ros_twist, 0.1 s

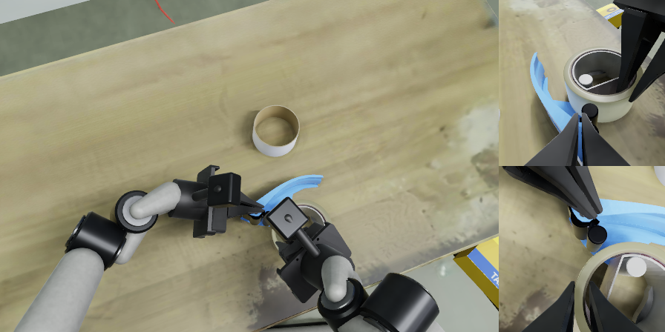R 346 80 52, 45 37 -81, 63 -77 -1, 12. L 402 122 64, -8 -91 -40, -99 10 -4, 3. Camera 252 166 726, 32 -5 -95, -7 -100 4

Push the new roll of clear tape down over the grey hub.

right_twist: {linear: {x: -0.004, y: 0.003, z: 0.002}, angular: {x: 0.00, y: 0.00, z: 0.00}}
right_gripper: {position: 0.027}
left_twist: {linear: {x: 0.000, y: 0.000, z: 0.000}, angular: {x: 0.04, y: -0.06, z: -0.01}}
left_gripper: {position: 0.003}
